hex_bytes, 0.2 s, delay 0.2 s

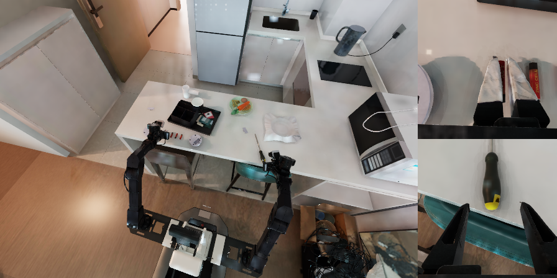R 371 948 425, -9 64 76, 99 1 12, 55. L -309 987 675, 18 59 79, 98 0 -22, 9. Camera 1023, 0 85 53, 100 0 0

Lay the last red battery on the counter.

8008008008008008007497C780382F800800800F97
